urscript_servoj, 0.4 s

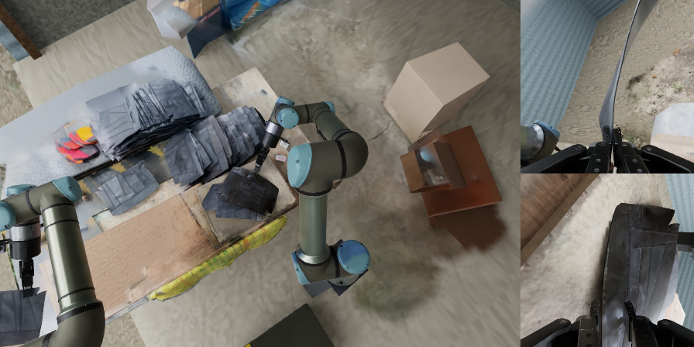R joints 62 -58 93 -83 -61 -70, 531 -371 68, -30 71 -64, -39 52 76, 28. L joints 76 -56 53 -33 -68 68, 524 502 318, -64 55 -54, 72 19 -66, 5. Camera 18 6 1372, 34 -26 -91, -61 -79 0
servoj([1.0767, -1.0086, 1.6208, -1.4467, -1.0654, -1.2281]) # right
rq_move(174) # right
servoj([1.3343, -0.9830, 0.9327, -0.5726, -1.1812, 1.1848]) # left
rq_move(241) # left

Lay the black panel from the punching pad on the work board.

servoj([1.0782, -1.0035, 1.6284, -1.4590, -1.0638, -1.2257]) # right
rq_move(172) # right
rq_move(255) # left
